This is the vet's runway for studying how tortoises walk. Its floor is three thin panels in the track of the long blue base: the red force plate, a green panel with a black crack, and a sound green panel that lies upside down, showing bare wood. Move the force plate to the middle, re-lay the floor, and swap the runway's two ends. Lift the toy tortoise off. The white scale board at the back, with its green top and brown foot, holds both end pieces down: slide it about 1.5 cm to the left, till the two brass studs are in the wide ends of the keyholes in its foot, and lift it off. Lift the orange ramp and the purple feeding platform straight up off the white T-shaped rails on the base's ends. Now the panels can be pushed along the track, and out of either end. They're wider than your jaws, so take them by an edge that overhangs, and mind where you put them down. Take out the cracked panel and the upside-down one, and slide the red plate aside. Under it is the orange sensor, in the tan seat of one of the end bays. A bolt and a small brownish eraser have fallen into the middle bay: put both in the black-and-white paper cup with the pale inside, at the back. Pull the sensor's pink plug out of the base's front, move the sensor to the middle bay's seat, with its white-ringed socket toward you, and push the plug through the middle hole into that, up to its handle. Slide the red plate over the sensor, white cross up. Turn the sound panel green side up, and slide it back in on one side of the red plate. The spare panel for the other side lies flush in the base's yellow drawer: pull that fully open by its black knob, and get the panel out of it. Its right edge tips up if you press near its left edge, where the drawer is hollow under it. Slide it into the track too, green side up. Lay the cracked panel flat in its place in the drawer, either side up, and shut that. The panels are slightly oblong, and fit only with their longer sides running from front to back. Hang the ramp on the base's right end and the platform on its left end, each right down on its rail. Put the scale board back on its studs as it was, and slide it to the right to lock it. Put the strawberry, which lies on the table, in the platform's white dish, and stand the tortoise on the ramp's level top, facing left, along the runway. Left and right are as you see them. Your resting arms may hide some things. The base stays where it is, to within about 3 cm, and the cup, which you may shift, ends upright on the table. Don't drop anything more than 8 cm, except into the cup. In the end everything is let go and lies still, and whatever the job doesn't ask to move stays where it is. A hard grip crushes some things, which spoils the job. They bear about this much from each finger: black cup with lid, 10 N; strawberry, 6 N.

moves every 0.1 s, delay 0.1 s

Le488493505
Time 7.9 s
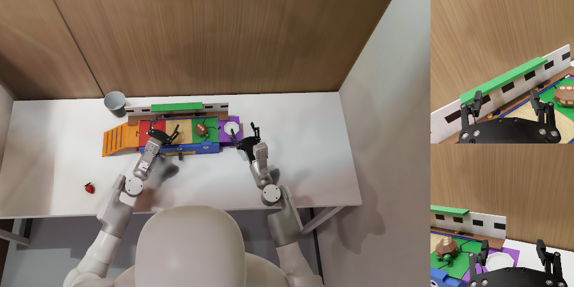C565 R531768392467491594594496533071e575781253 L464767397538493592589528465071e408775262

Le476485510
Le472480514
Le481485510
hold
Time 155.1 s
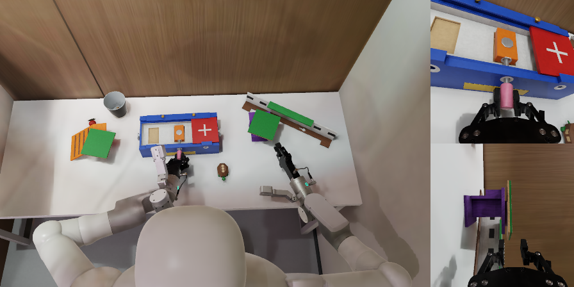C565 R564784380460500592500400500024e620742258 L473793375512550586594466506018e392748288

L499499507
L499500505
L499500504
L500500500
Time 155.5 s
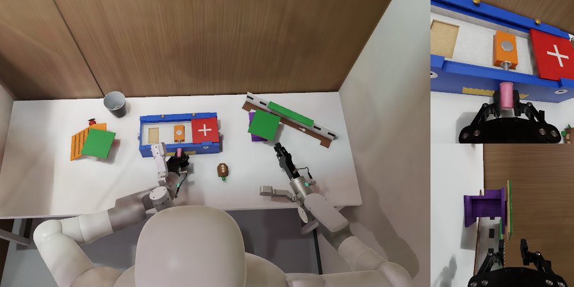C565 R564784380460500592500400500024e620742258 L473793377513550586594466506018e392748288

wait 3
L500500500500500500514
L500500500500500500513
L500500500500500500511
hold
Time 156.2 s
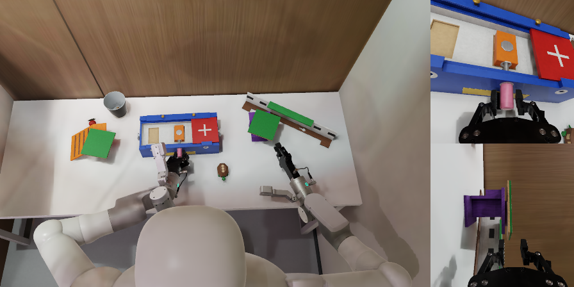C565 R564784380460500592500400500024e620742258 L473793377512550586594466506028e392748288

hold
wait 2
L500495497
L499490494
L495481489502504504500
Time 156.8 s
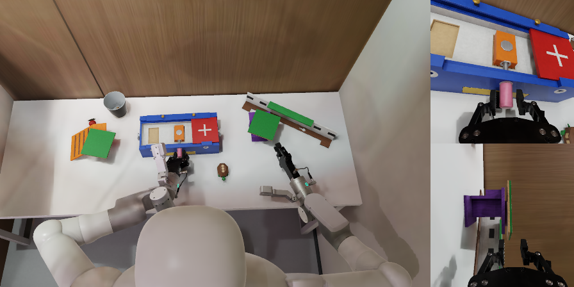C565 R564784380460500592500400500024e620742258 L473792376512550586594466506030e391747288

L491475485504508509500
L483473489511516521494
L478475494516524531494
L472479497519525537500
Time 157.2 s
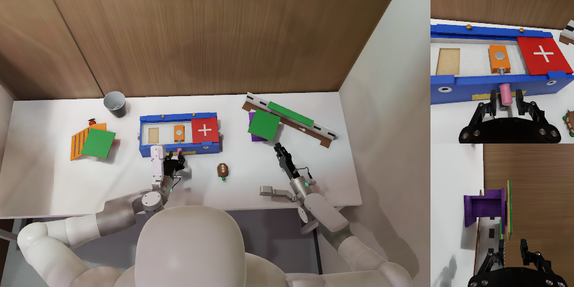C565 R564784380460500592500400500024e620742258 L469782372518543589598487486027e384739284

L470480499521525539500
L467484498521522537500
L462485498522519536500
L453492497520515531500
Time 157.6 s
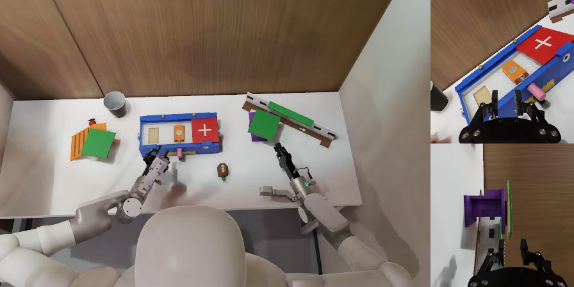C565 R564784380460500592500400500024e620742258 L458773371532526591578547459024e373726273

L442498498517511526500
L433503497516508523500
L430504497516507521500
L429506497515507520500
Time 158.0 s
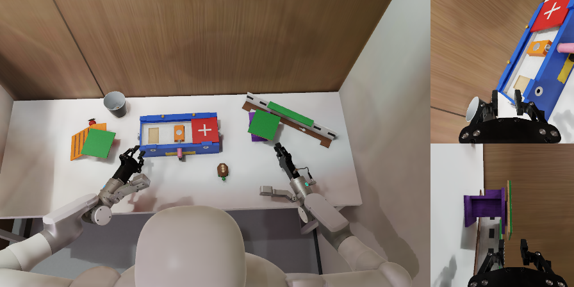C565 R564784380460500592500400500024e620742258 L437770370541514590546582466024e367718258

L430506497515506520500
L429506497516505520500
L431506496516504520500
L433512497514503517500
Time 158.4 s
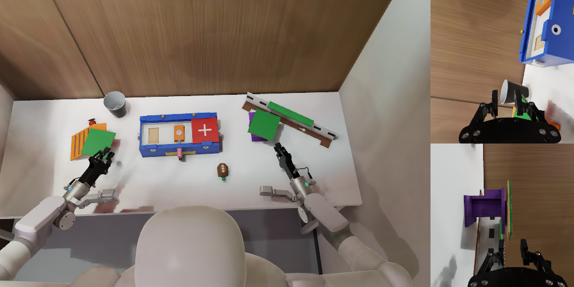C565 R564784380460500592500400500024e620742258 L411771369548505587517597485024e366716252

L437517497512503514500
L446531497507501509500
L453541497502500504500
L470537496
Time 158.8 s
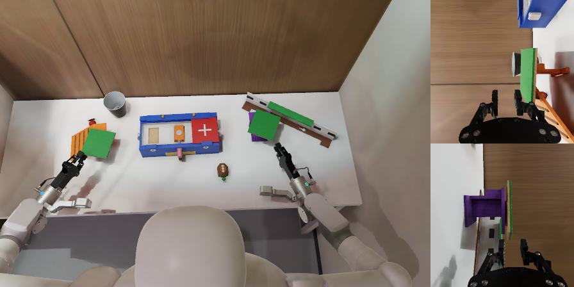C565 R564784380460500592500400500024e620742258 L387778368551498586502600501024e367720257

L480527497
L491514499
L498507499
hold
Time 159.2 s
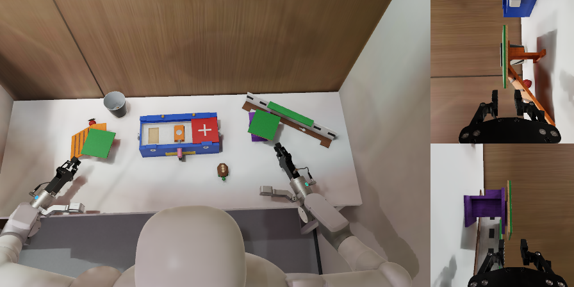C565 R564784380460500592500400500024e620742258 L380786367551500586500600500024e369726263

hold
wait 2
R498500504 L501501503
R496501509500499501500 L503501507
R491501517 L507500515501499501500
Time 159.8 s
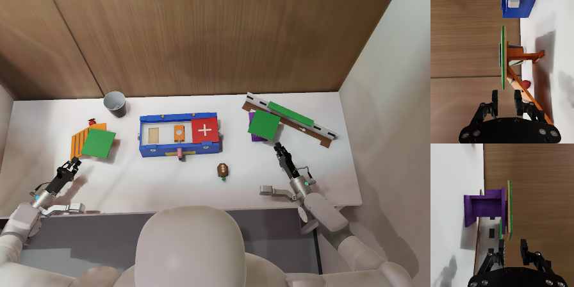C565 R564784381460500592500400500024e619743258 L381787367551500586500600499024e369726264

R489501522 L509498520
R489499521 L510497520
R491499519 L509497518
R494500513 L506498513
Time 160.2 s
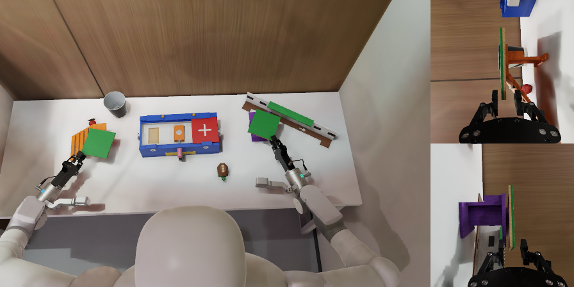C565 R560785389460500592500400500024e616748262 L384787374551501586499600500024e370727267

R495500508 L504498508
R497501504501499500476 L501498504500500500476
R498501501501499500476 L500497503500500500476
R500501500500500500487 L500497502501500499486
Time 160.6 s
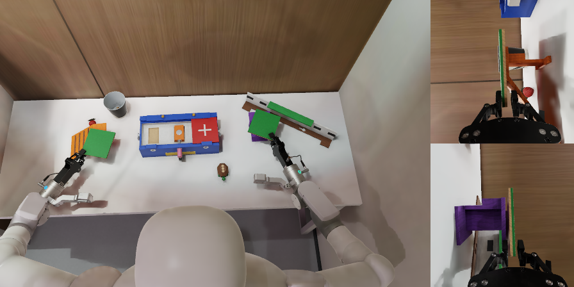C565 R559785392459499591501400499011e614750265 L385787376551500586499600500011e371728268

R499500500500500500495 L500501500500500500494
R499500500500500500495 L500501500500500500494
R499500500500500500495 L501501501500500500494
hold
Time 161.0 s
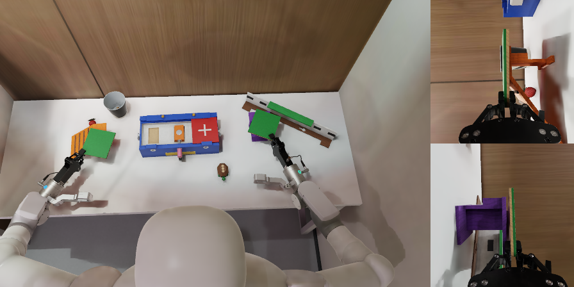C565 R559785392459499591500400499007e614750265 L385786377551499586500600501007e371728269

hold
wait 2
R499497499 L501497499
R498494499 L501494498
R494487490500496500495 L509486491500497500494
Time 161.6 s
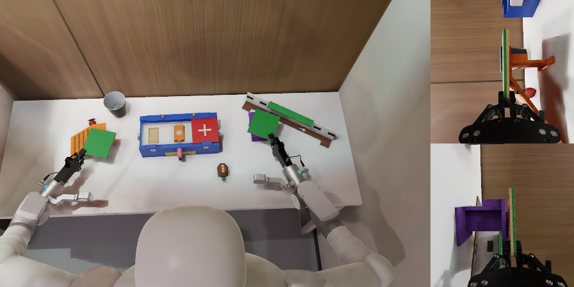C565 R558784392459499591500400499007e614750264 L386786376551500586499600500007e371727267

R489481482500493500495 L517477485501495500494
R477483479501486499495 L532477486501491498494
R466488478501481500495 L543483491502487498494
R463501495501479500495 L549496505502489498494
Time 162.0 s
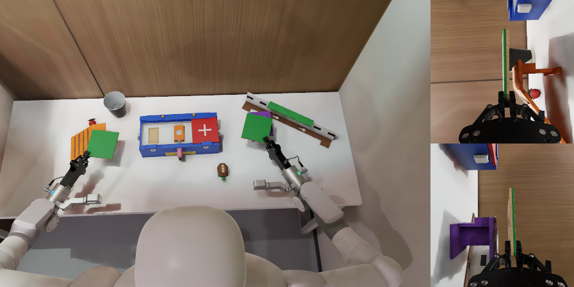C565 R550779384445499584500400499007e616746264 L394781372540500591498600501007e367722259

R463512512501479499495 L545506518501490498494
R473517524501486500495 L531515527501494499494
R481517526502491501495 L519519529500498499494
R489513517501495500495 L505515521
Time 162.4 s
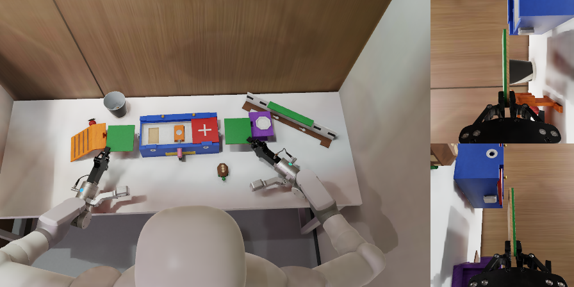C565 R536784388425499567500400498007e609752273 L408785379529499596499600501007e369725265

R493507509 L505508511
R497502503 L503502504
R497501501 L503499502
L502497501
